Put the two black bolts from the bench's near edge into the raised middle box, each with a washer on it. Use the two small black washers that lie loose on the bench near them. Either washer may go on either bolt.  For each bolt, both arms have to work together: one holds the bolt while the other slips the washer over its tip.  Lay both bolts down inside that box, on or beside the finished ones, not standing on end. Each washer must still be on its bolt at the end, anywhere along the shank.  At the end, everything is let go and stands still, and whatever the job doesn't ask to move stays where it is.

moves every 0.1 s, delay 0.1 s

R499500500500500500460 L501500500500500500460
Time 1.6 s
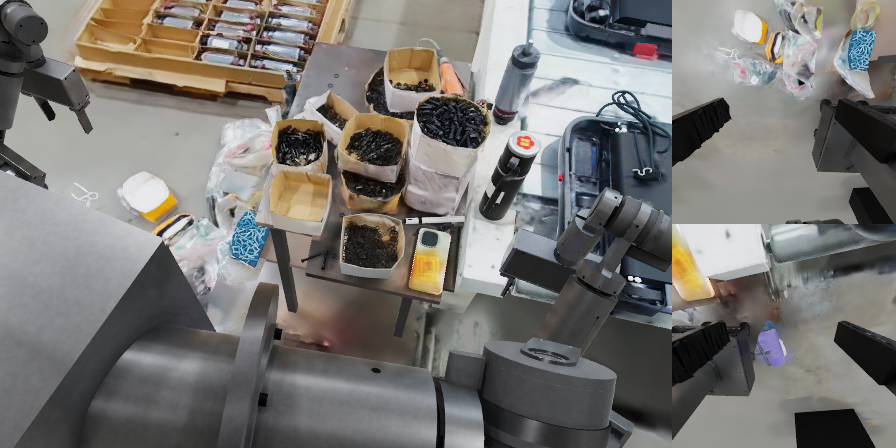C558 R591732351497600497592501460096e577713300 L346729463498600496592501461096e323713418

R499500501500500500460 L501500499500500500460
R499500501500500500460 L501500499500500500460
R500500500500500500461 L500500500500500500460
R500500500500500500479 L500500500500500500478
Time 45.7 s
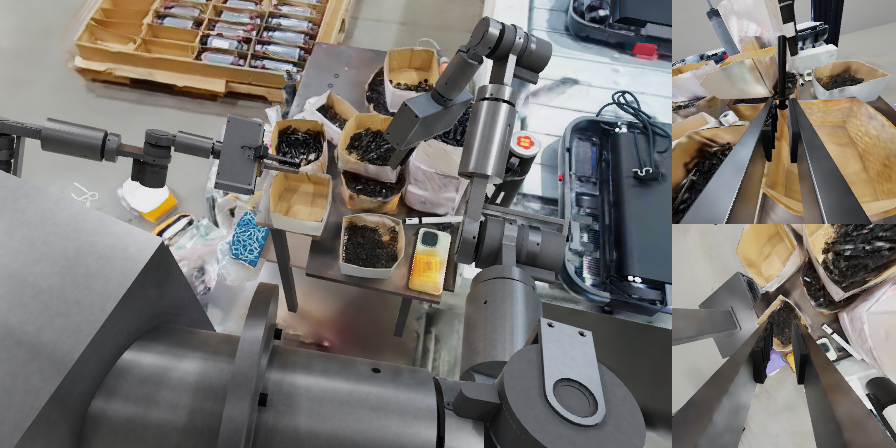C558 R529710416462592490569535563017e555677353 L480739440595531498491521403009e331701431

L551475558485478500500e554497491
L562471564477471500500e573492484
L562475551471470501500e581485478
L555485527467474502500e580478474
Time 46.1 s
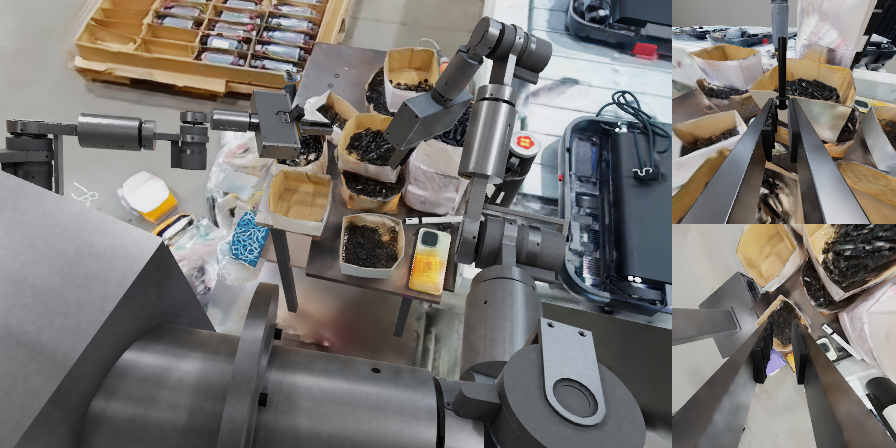C558 R529710416462592490569535563017e555677353 L503730466589538525531490406009e354697426

L546495499467480504500e570475472
L535500482473486505500e555477475
L522500480483492503500e533484483
L509499490493498501500e512494493
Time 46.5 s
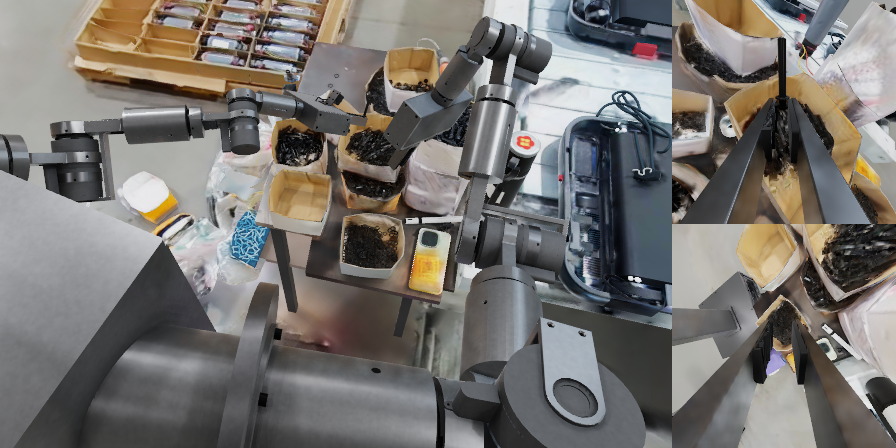C558 R529710416462592490569535563017e555677353 L517730462580553527553458426009e377690417

L502500498
hold
hold
hold
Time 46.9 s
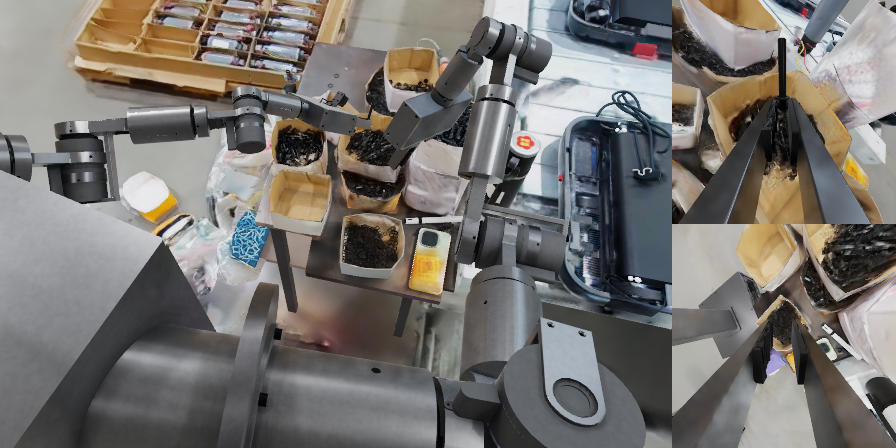C558 R529710416462592490569535563017e555677353 L518730462580554526553457426009e382687414

L501509493493496503500e508495496
L503527475478488510500e527481487
L502533459470483515500e540469480
L500521464477486512500e532473482
L501506483491494505500e514487492
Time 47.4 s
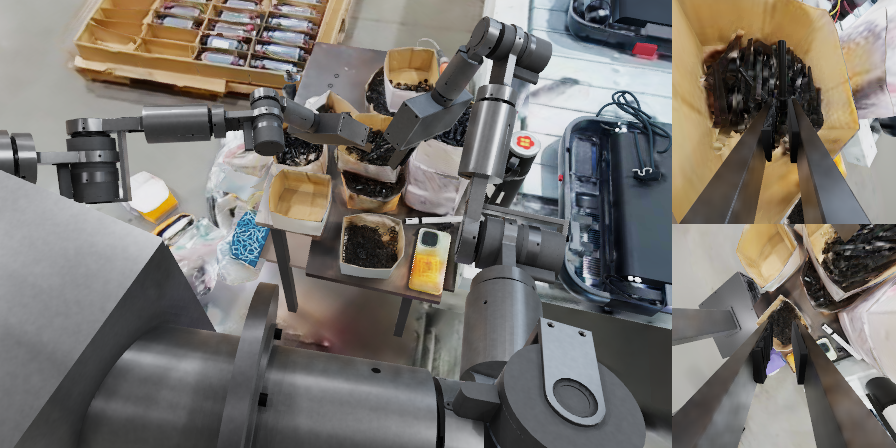C558 R529710416462592490569535563017e555677353 L518742449564575518573448457009e390681410

L501500496
hold
hold
hold
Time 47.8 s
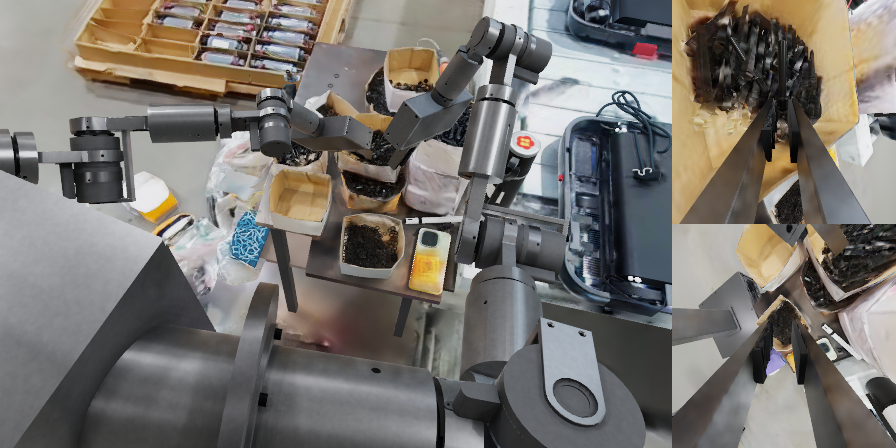C558 R529710416462592490569535563017e555677353 L518742448563575518574448458009e393678409

L499500500500500500508
L499499500500500500508
hold
hold
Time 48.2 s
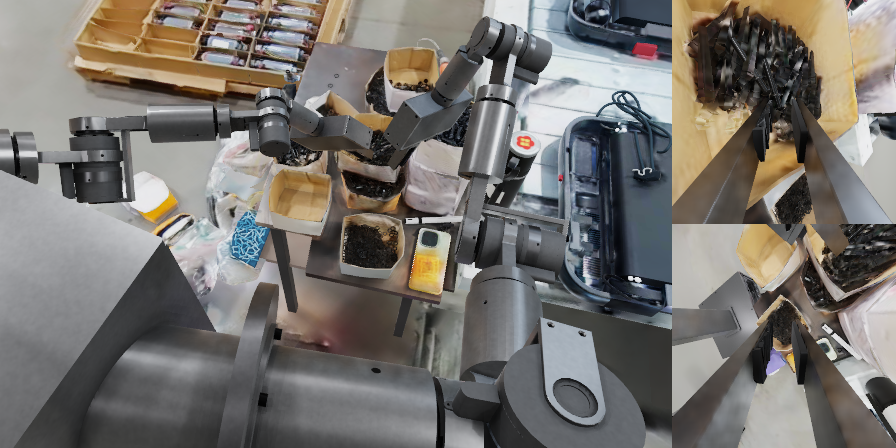C558 R529710416462592490569535563017e555677353 L518741448563575518574448458016e392679409

hold
hold
L499498499e499500502
L498490497499501500500e495502505
L495480495e491505509
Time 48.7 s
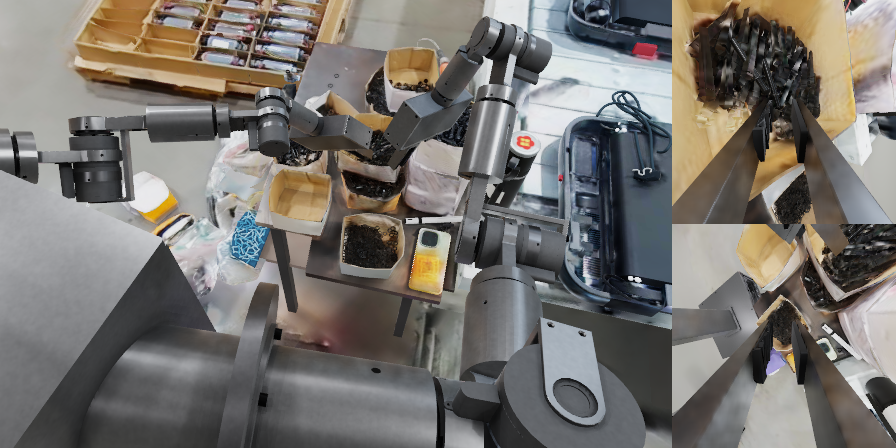C558 R529710416462592490569535563017e555677353 L517740447563576517574448458016e391679411

L491471494e487507513
L486467495e485508515
L482465497e484508514
L481467499e486507513
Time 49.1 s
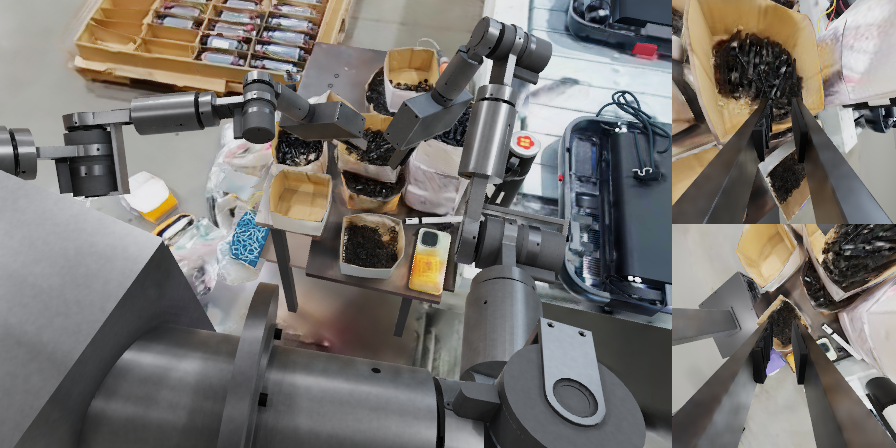C558 R529710416462592490569535563017e555677353 L511726445563576517574448458016e386682416

L483474500e488505510
L489484501501499500500e493503506
L496494501e497501502
hold
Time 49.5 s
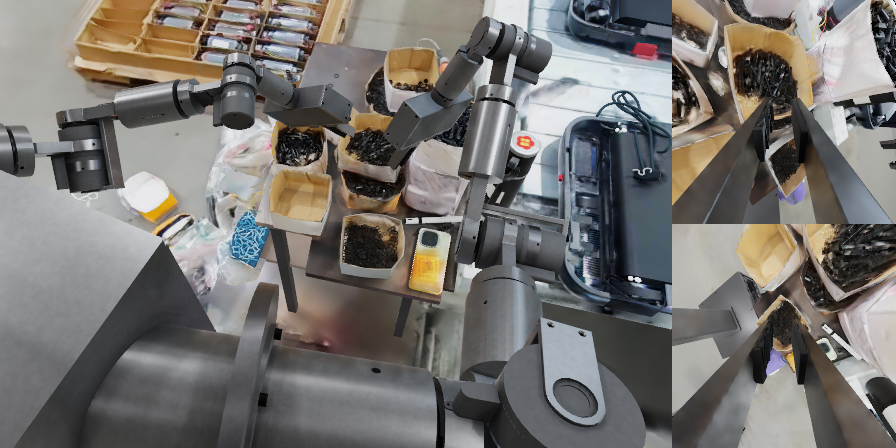C558 R529710416462592490569535563017e555677353 L507718445563576518574448458016e382684419

hold
hold
hold
hold
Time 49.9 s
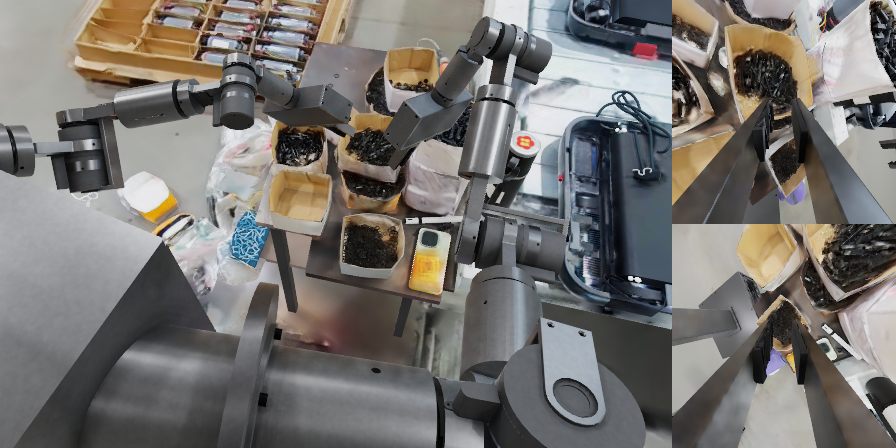C558 R529710416462592490569535563017e555677353 L507718445563576518574448458016e382684419

hold
hold
hold
hold
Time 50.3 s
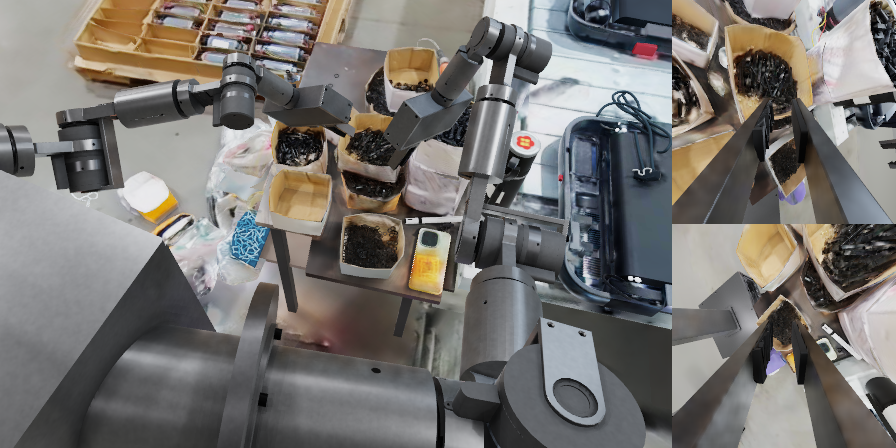C558 R529710416462592490569535563017e555677353 L507718445563576518574448458016e382684419

hold
hold
hold
hold
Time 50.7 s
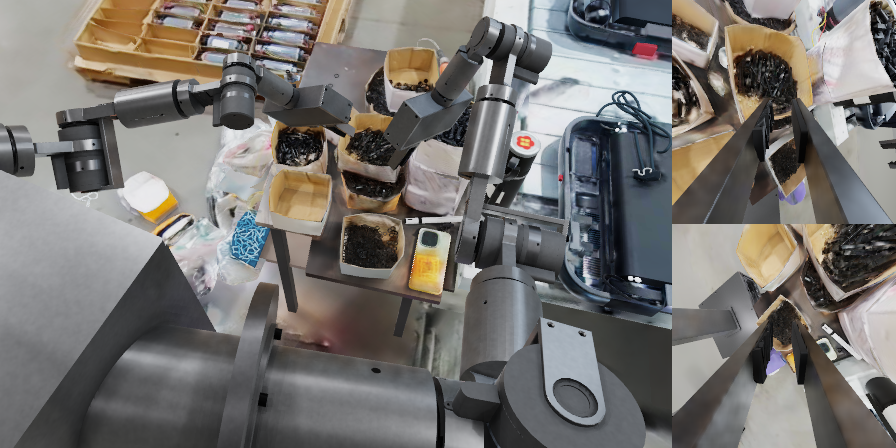C558 R529710416462592490569535563017e555677353 L507718445563576518574448458016e382684419

done
